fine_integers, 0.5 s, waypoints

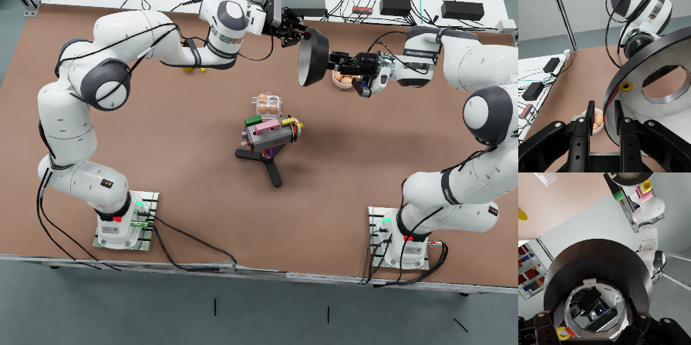R 452 -166 374, -6 99 11, -85 -11 51, 78. L 540 -105 400, 10 -93 -36, -99 -5 -16, 27. Camera -302 10 1276, 36 1 -93, 6 -100 1
45161,-16604,37450,-9004,14804,17136,7803,54049,-10533,40009,14679,-15621,11765,2705

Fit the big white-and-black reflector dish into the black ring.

45116,-16579,37410,-8915,14841,17114,3764,53989,-10343,40110,14655,-15606,11762,0
